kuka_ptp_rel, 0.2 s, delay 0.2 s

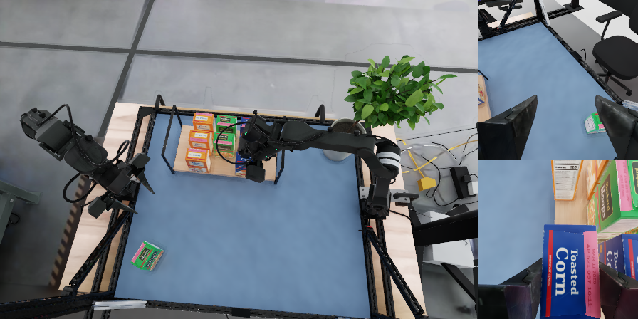R joints -14 113 96 -45 -6 -10, 99 15 160, 0 49 -87, 100 -4 -2, 40. L joints -30 43 66 -62 0 0, -108 282 321, -40 -68 -61, -86 51 -1, 60. Camera -269 26 1016, 39 2 -92, 7 -100 2

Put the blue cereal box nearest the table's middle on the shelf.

R: PTP_REL {A1 0.04, A2 0.01, A3 -0.83, A4 0.84, A5 0.02, A6 0.04}
R: GRIP(36.5)
L: GRIP(60.6)
